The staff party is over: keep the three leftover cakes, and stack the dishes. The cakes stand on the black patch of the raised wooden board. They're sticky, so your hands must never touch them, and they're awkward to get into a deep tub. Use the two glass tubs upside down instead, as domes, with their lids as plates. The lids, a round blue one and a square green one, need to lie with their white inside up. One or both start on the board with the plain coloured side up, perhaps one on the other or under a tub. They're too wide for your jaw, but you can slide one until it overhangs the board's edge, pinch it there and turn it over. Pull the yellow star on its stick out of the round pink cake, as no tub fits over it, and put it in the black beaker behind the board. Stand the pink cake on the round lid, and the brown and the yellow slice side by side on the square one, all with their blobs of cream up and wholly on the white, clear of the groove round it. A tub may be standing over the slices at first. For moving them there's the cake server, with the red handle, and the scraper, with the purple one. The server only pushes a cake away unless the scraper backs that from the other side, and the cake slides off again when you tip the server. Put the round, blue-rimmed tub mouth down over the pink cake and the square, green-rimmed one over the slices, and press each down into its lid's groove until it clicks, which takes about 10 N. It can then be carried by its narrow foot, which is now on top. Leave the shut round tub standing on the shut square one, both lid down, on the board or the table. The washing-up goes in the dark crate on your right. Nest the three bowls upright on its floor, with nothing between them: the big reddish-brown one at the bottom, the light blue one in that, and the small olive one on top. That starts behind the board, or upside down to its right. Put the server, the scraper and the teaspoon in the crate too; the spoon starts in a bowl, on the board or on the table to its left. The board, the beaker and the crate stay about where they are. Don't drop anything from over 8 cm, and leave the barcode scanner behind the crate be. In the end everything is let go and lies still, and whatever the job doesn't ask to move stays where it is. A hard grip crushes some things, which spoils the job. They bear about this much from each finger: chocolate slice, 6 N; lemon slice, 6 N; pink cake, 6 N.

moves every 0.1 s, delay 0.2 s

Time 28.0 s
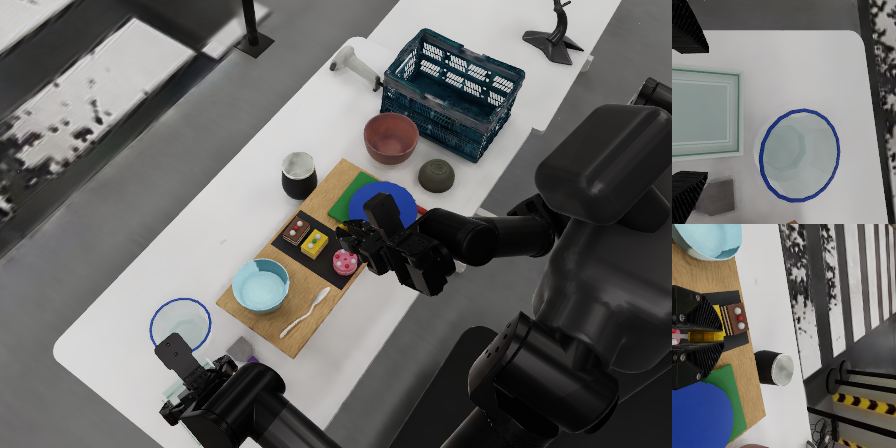C560 R501776409445558560574500567007e611758403 L429809340464585538573501569103e519741278

R476500559501494501493
R477502559501494500493
R477501560501494500493
R477501559501494500493
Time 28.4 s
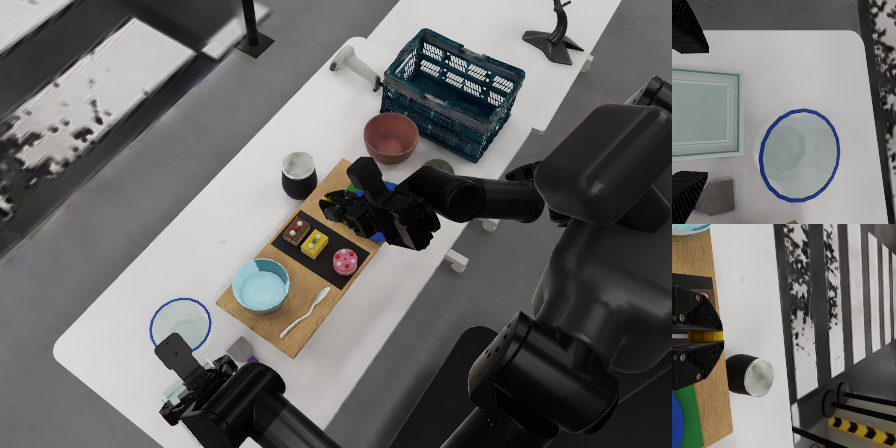C560 R492778432439558554566500575007e610755418 L429809340464585538573501569103e519741278

R477501560501494500493e491478543
R477501559500494500493e491476542
R477500560501494500493
R479505552501495500493
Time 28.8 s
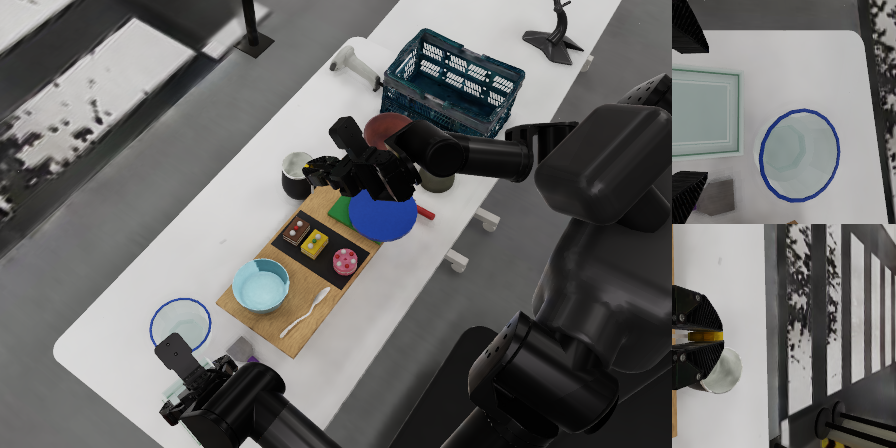C560 R483779454434558547558500581007e607748433 L429809340464585538573501569103e519741278

R482510549501496500493
R490527528
R498540513
R501551499
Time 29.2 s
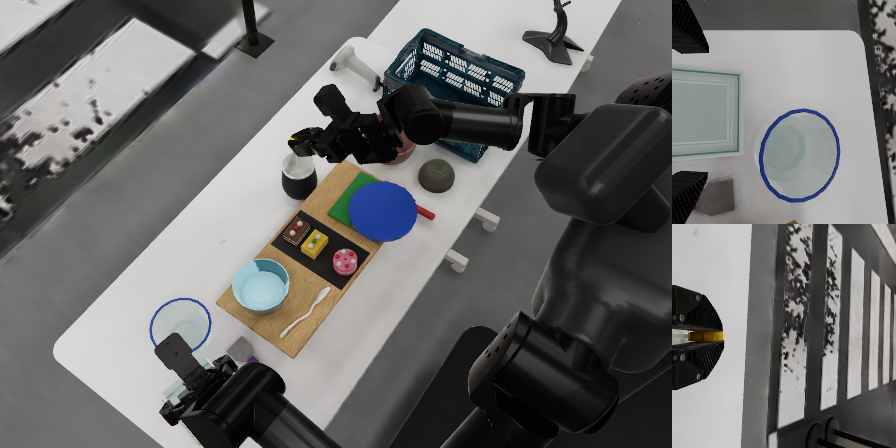C560 R475784472430557543553500585007e604742440 L429809340464585538573501569103e519741278

R501551498
R502539500
R502528500
R500513501500500500515
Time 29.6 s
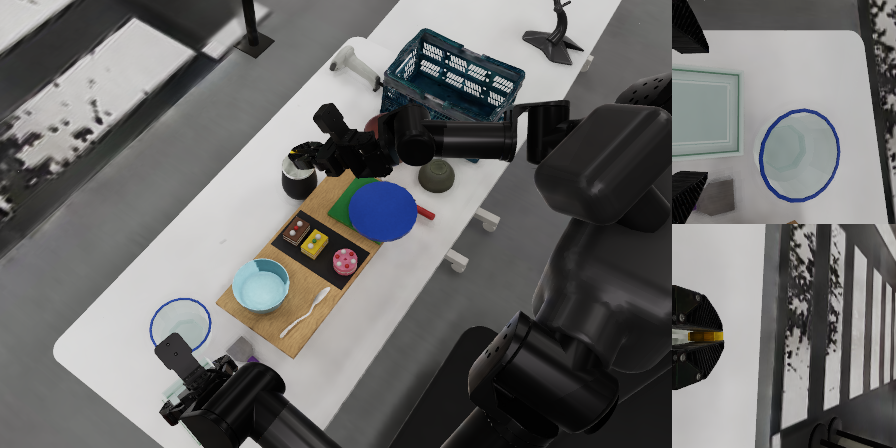C560 R476803472430558543552500585008e602744437 L429809340464585538573501569103e519741278

R500505499500499500515
R499499500500499501512
R499499501500500500505
hold
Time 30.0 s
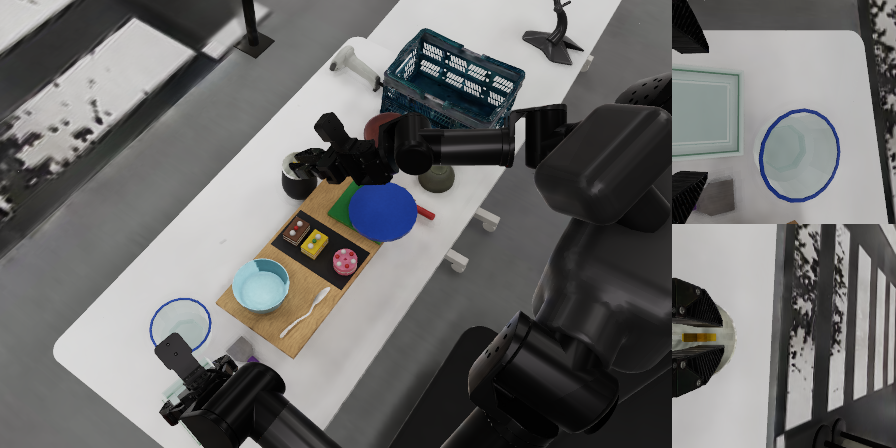C560 R476806472430558542552500586020e602745436 L429809340464585538573501569103e519741278

hold
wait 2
R504489497
R509479494
R510477495
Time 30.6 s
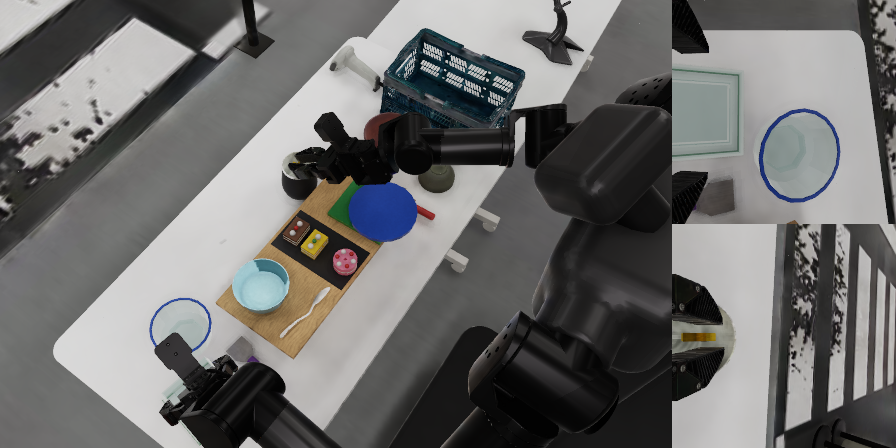C560 R476805471431558542552500585021e603745437 L429809340464585538573501569103e519741278

R509481495
R506488496
R503492498
R502497500
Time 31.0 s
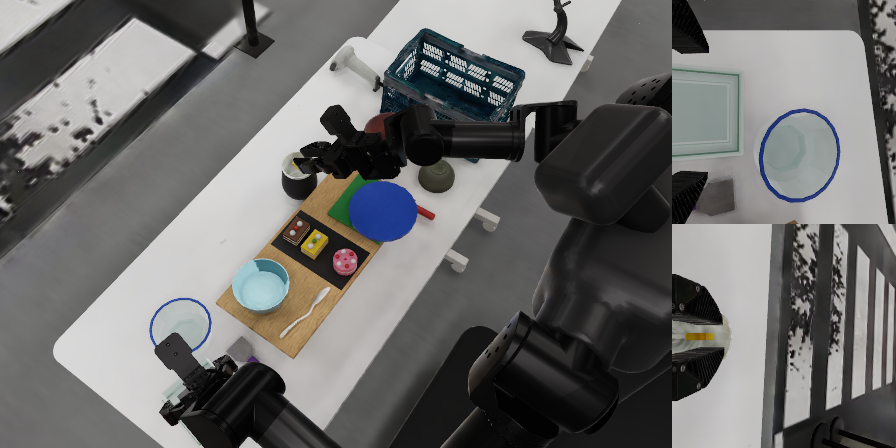C560 R479797469430558542552500585021e607745439 L429809340464585538573501569103e519741278

hold
hold
hold
hold
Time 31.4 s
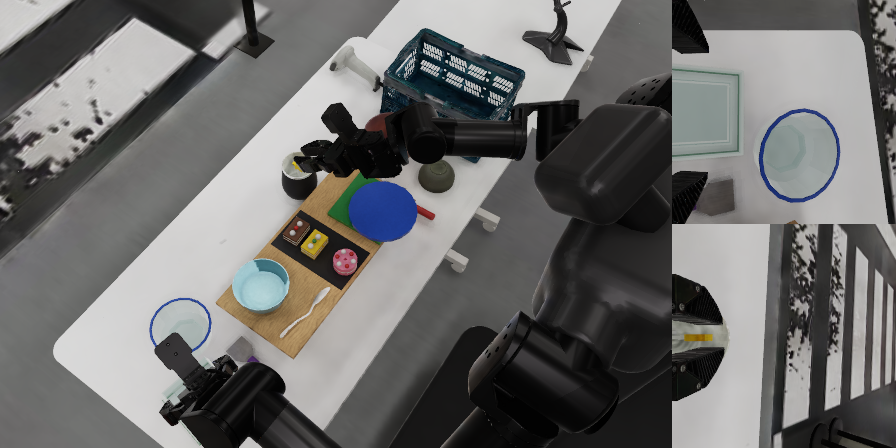C560 R480796469430558542552500585021e607744440 L429809340464585538573501569103e519741278

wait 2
R498499473502490497500
R496497447504481494500
R492495433505476494500
R492494434505476494500
R493494435505477493500
R493493435505476494500
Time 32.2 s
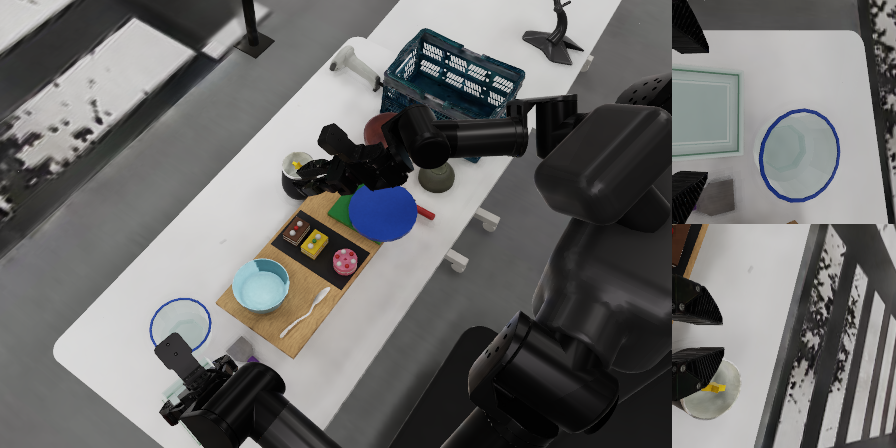C560 R478796446426563524524491597021e606742441 L429809340464585538573501569103e519741278

R492493434505476494500
R493495435505477493500e472489495
R492493434505476493500
R494494435505476493500
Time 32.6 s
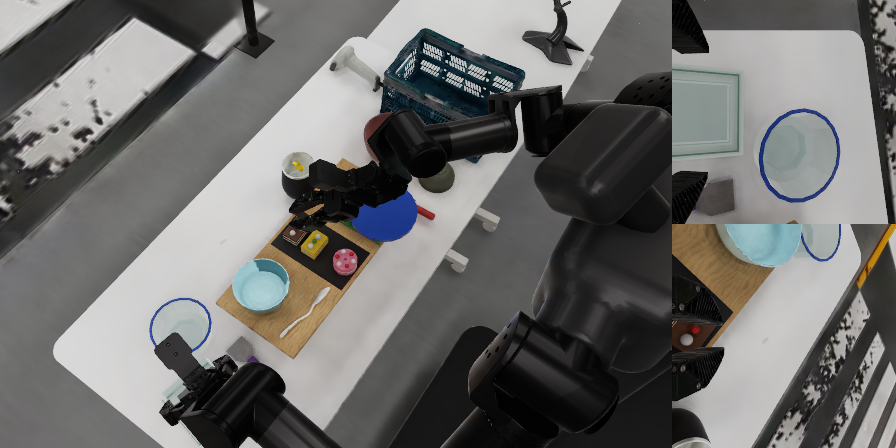C560 R475794419429570504489484598021e597737442 L429809340464585538573501569103e519741278

R494494437505477494500
R494495437505477494500
R495497446505480494500
R495497455505483495500
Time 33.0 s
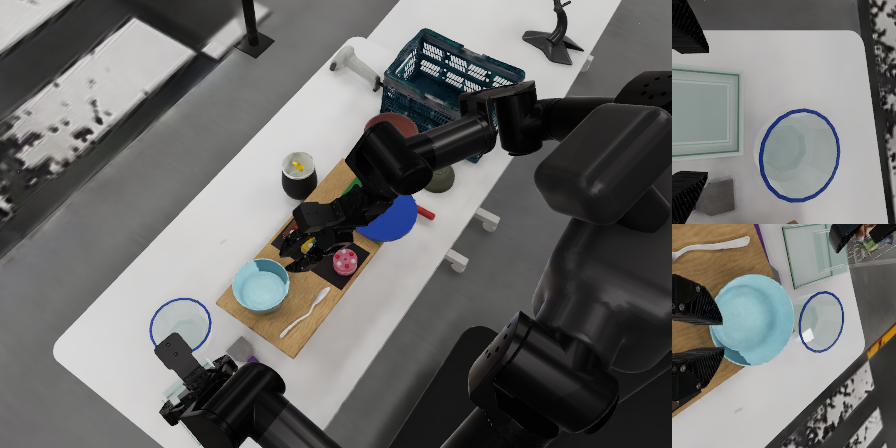C560 R473792392438577485455482588021e583731438 L429809340464585538573501569103e519741278

R497499471504488496500
R498499482502493498500
R499501495501497499500
R499500498
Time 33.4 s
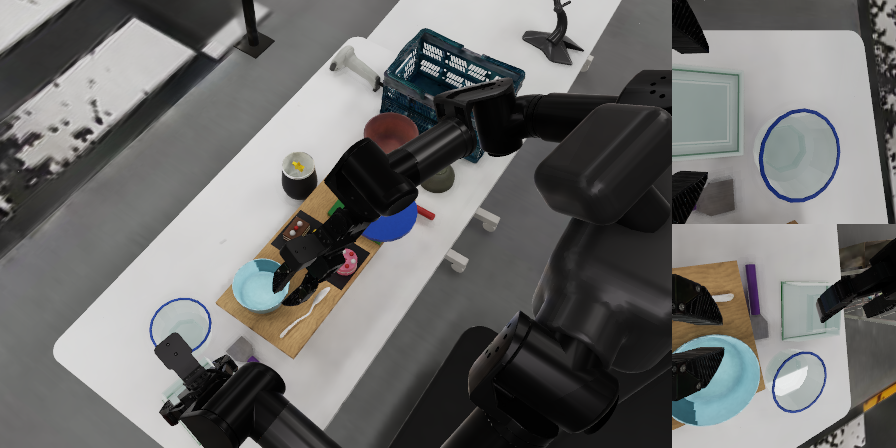C560 R472791378446581478440481577021e573724433 L429809340464585538573501569103e519741278

hold
hold
hold
hold
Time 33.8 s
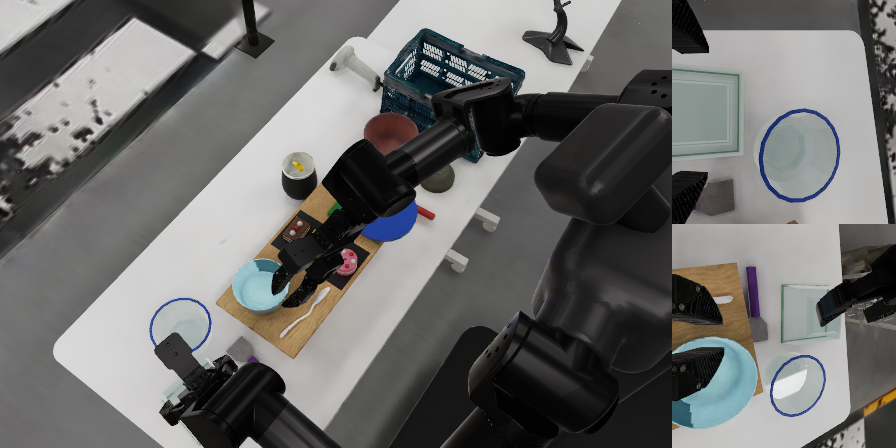C560 R472791378447581477439481577021e572724432 L429809340464585538573501569103e519741278

R493518500
R487536501
R493538502
R497528502
R498512500501500500479
R501505500501500499479
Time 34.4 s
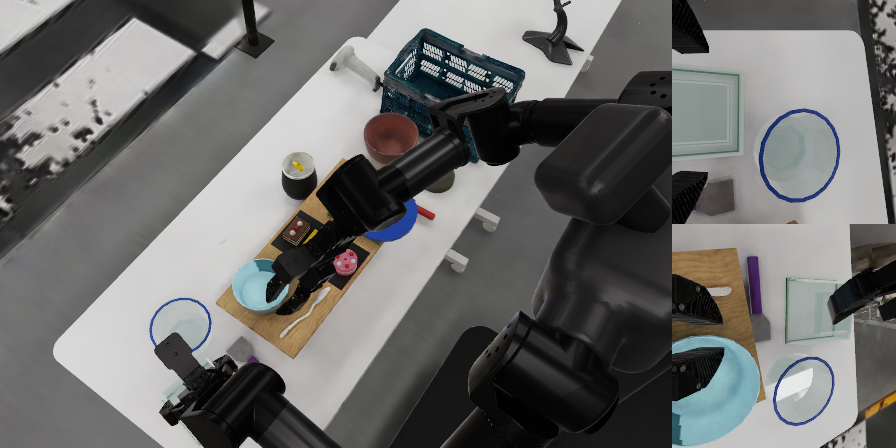C560 R467802378446581477438481576021e571725428 L429809340464585538573501569103e519741278

R500501499500500500487
R500501500500500500495
R500501501500500500495
R500501501500500500495
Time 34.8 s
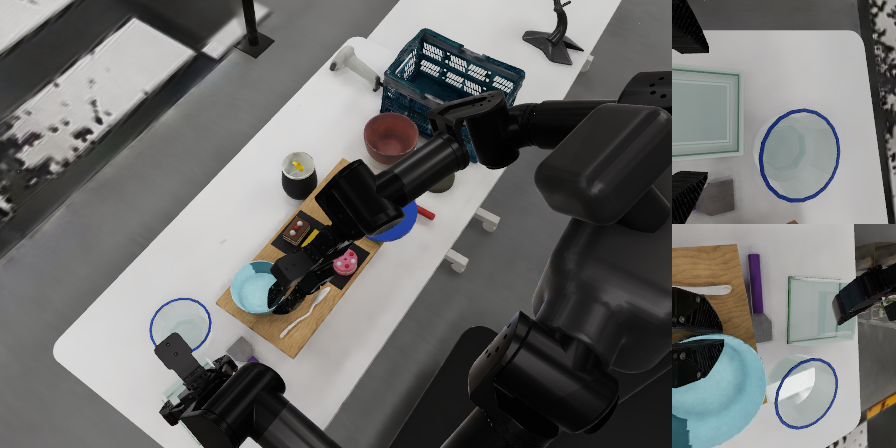C560 R467804378446581477438481576005e570726427 L429809340464585538573501569103e519741278

R500496501
R501491501
R500480500
R497471500
R496465500
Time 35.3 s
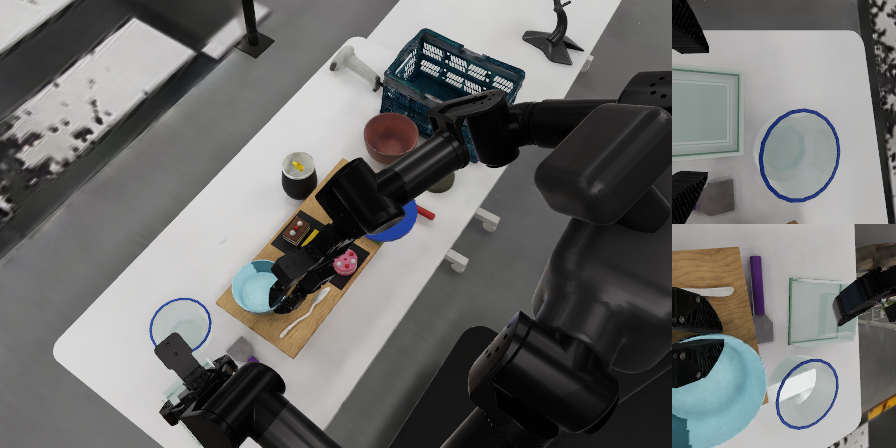C560 R468801378447582478438481576005e570724428 L429809340464585538573501569103e519741278

R497464500
R497477500
R497490500
hold
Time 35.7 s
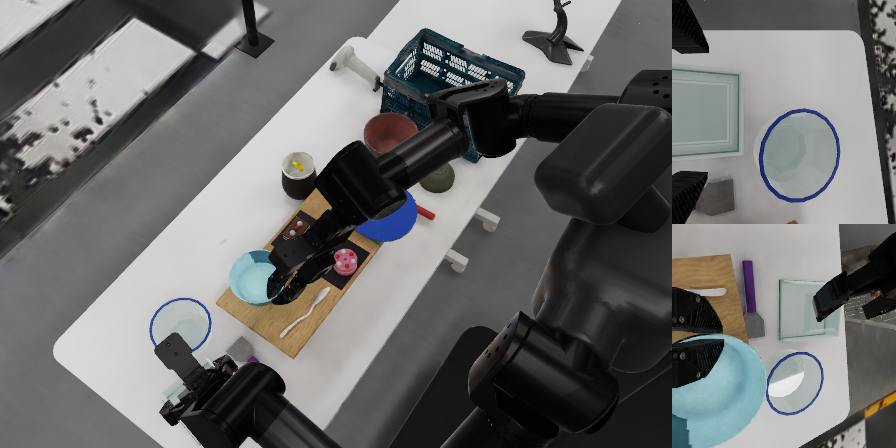C560 R467789378447581477438481576005e569721430 L429809340464585538573501569103e519741278

hold
hold
R513491517500503500496
R527483535500506500495
R532479544499507500496
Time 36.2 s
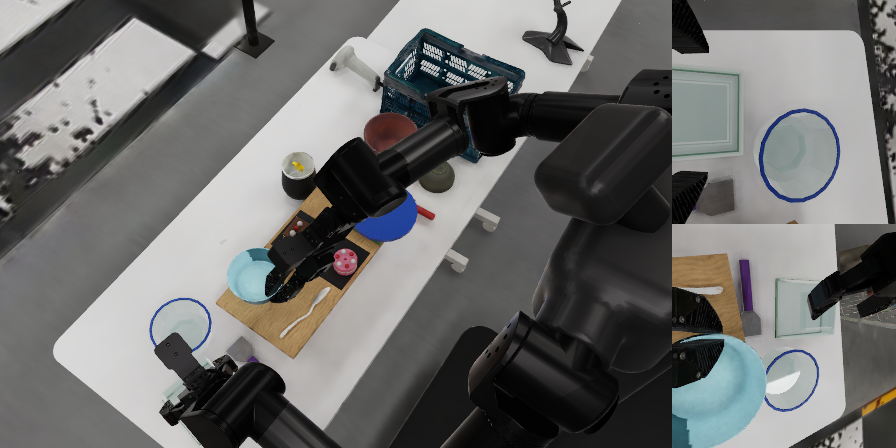C560 R470788380447582478439481577005e572721434 L429809340464585538573501569103e519741278

R532477539499506501496
R530479541500506501496
R528482542499506501496
R524486546499507501495
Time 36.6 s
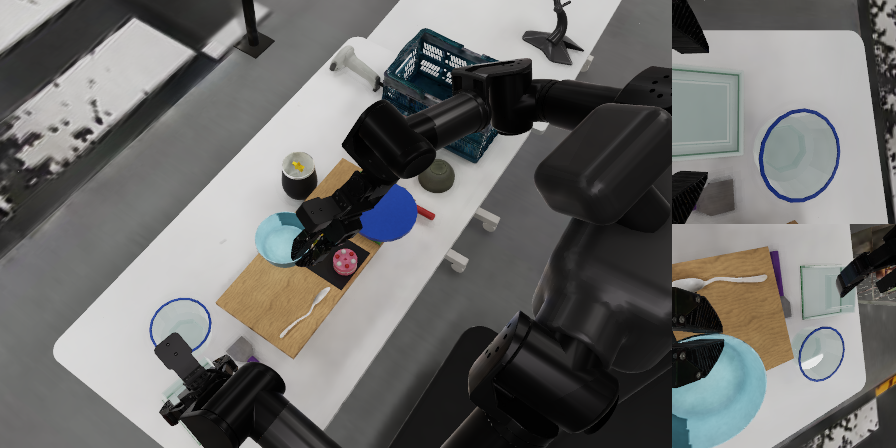C560 R484780399445582484447481583005e584722447 L429809340464585538573501569103e519741278

R521490549500507500495e532489528
R518494552500507500495e531485527
R514496556501507501496
R515499555500507500496
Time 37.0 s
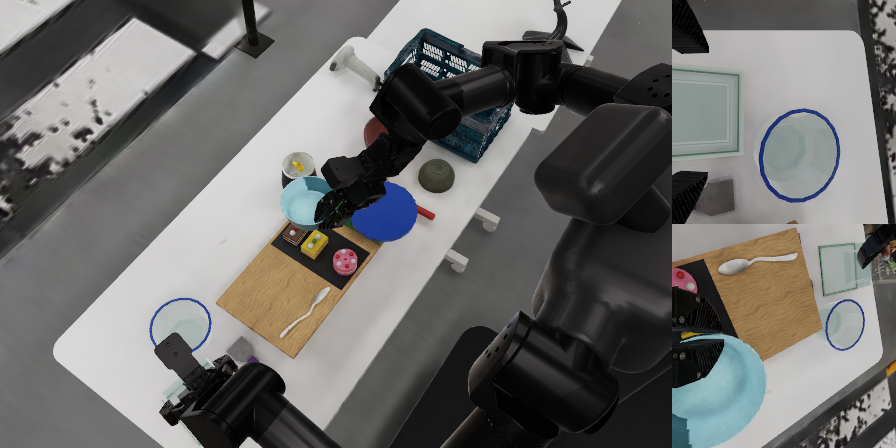C560 R493776419444582489456481588005e598720457 L429809340464585538573501569103e519741278

R513498555500507501496
R512502554500507501496
R511506552500506500496
R509515550500506499496
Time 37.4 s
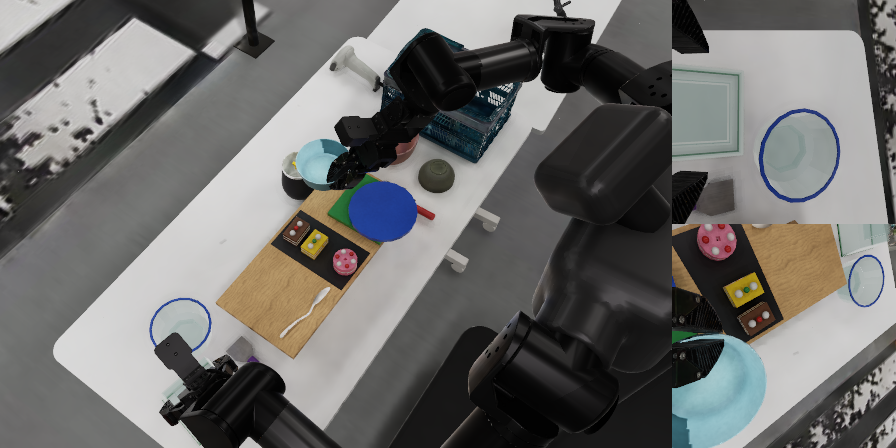C560 R499776441442581495465481592005e610715464 L429809340464585538573501569103e519741278

R506522549500506500496
R503532545499506500496
R502539543499506499496
R501543541500505498496
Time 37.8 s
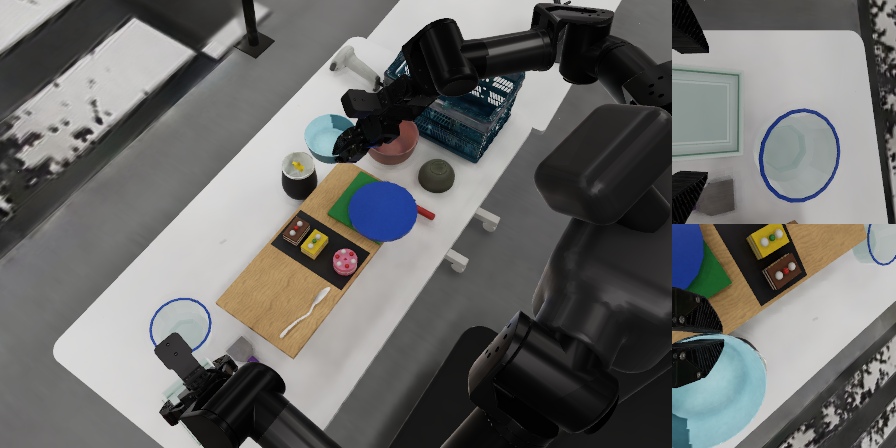C560 R501784462441581499473481594005e616714466 L429809340464585538573501569103e519741278

R500543541500505499496
R500543541499506499496
R501543542500506499496
R500542541500505499496
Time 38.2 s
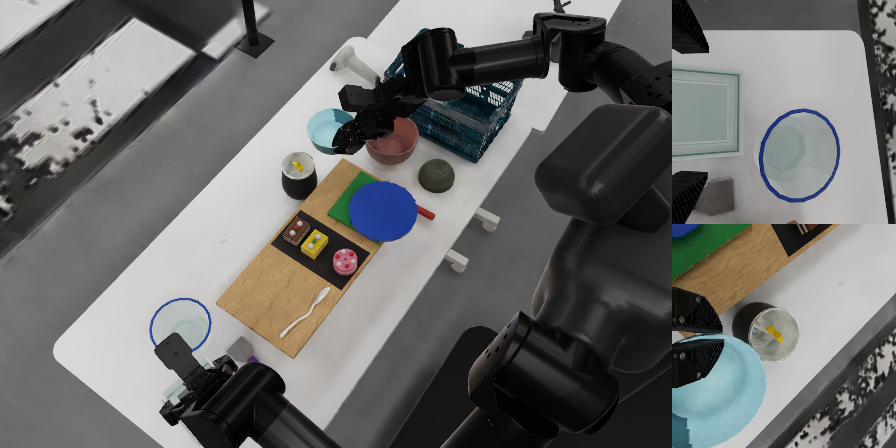C560 R501801479442581503480482596005e613719463 L429809340464585538573501569103e519741278

R500543541499505499496e475519482
R501542533500505499496e473519479
R502541524499504499496
R501531512
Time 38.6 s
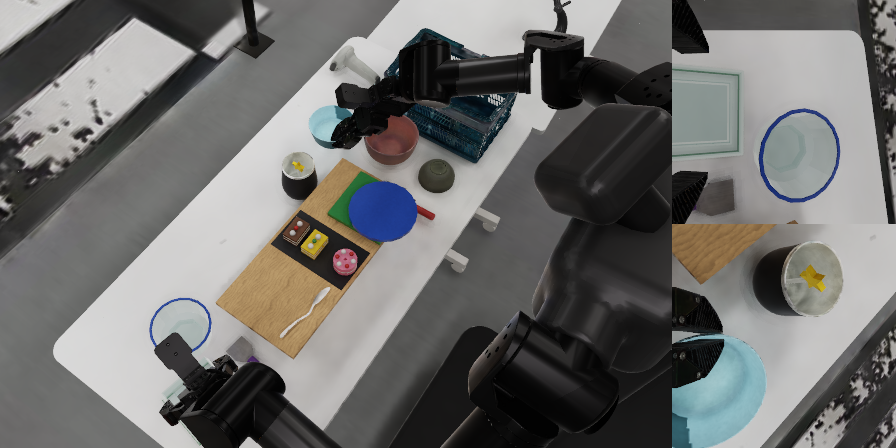C560 R500817494443582507486481597005e605724458 L429809340464585538573501569103e519741278

R503522506
R501510502501501500518
R501504500500500500518
R501502499500500500514
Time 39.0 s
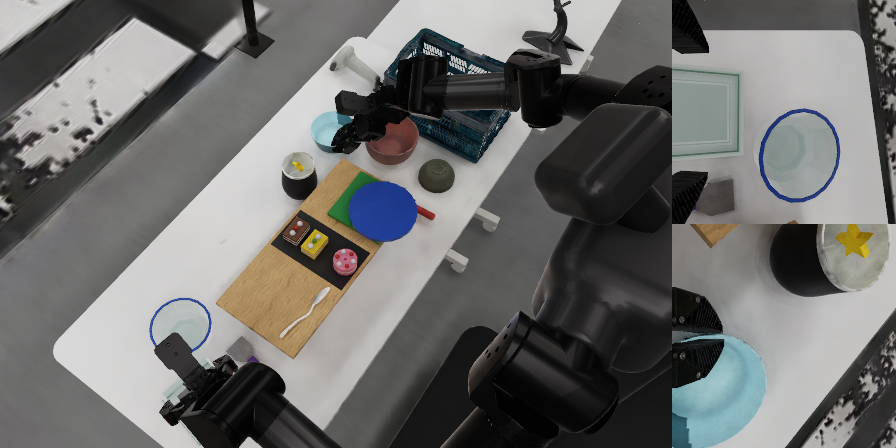C560 R500826498443582508487482597007e597728452 L429809340464585538573501569103e519741278

R501501499500500500506
hold
hold
hold
